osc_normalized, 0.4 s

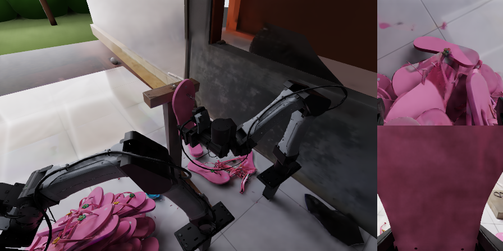R 262 115 453, 99 11 -3, 11 -99 9, 69. L 218 692 345, 24 55 -80, 91 -41 0, 98. Camera -203 414 906, 64 -42 -64, -55 -83 0

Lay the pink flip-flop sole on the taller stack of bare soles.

[-0.179, -0.001, 0.008, 0.000, 0.000, 0.000, -0.01, 0.000, 0.000, 0.000, 0.000, 0.000, 0.000, -1.00]
